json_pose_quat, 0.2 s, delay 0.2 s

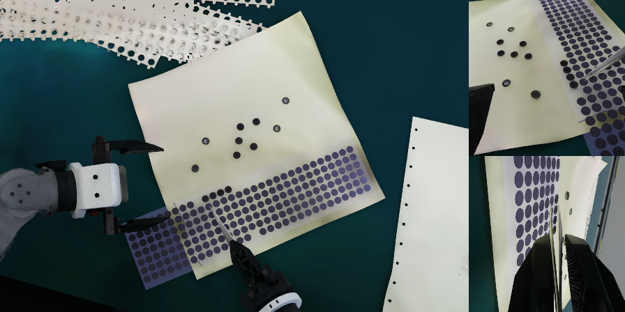R 175 -38 35, 77 51 -39, 33 20 92, 8. L 252 62 86, 15 -88 -45, -99 -11 -11, 81. Camera 142 -25 858, 19 -1 -98, 1 -100 1
{"right": {"position": [0.175, -0.038, 0.035], "rotation": [0.260, 0.400, 0.731, 0.488], "gripper": 0.008}, "left": {"position": [0.252, 0.062, 0.086], "rotation": [0.312, 0.615, -0.589, 0.422], "gripper": 0.081}}

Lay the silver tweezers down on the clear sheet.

{"right": {"position": [0.180, -0.034, 0.035], "gripper": 0.007}, "left": {"rotation": [0.312, 0.615, -0.589, 0.421], "gripper": 0.082}}
